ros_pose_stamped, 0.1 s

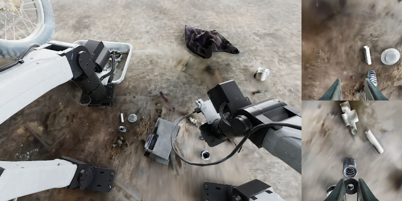R 187 -163 74, 12 8 -99, 51 -86 0, 16. L 246 209 110, 0 0 -100, 12 -99 0, 28. Camera 52 -2 562, 44 10 -89, 11 -99 -5
right_pose: {position: {x: 0.1871, y: -0.1633, z: 0.0736}, orientation: {x: -0.963, y: -0.262, z: -0.068, w: 0.021}}
right_gripper: {position: 0.0156}
left_pose: {position: {x: 0.2458, y: 0.2093, z: 0.1096}, orientation: {x: -0.998, y: -0.060, z: 0.001, w: 0.000}}
left_gripper: {position: 0.0278}

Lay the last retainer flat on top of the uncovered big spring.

right_pose: {position: {x: 0.1870, y: -0.1634, z: 0.0701}, orientation: {x: -0.963, y: -0.261, z: -0.069, w: 0.020}}
right_gripper: {position: 0.0090}
left_pose: {position: {x: 0.2456, y: 0.2094, z: 0.1098}, orientation: {x: -0.998, y: -0.060, z: 0.001, w: 0.001}}
left_gripper: {position: 0.0283}
